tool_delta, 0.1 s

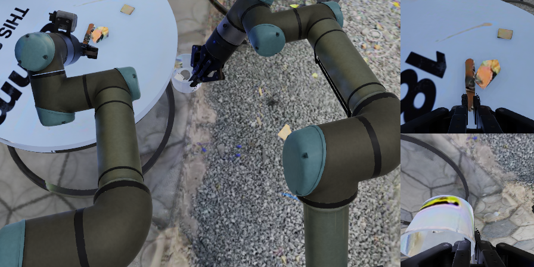R -18 1214 647, -53 76 -38, 54 -4 -84, 7. L -308 1118 696, 9 83 55, 98 4 -21, 10. Camera 1655, 0 93 38, 100 0 0

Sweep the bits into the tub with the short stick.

R500500500500500500493 L499516498500500500490
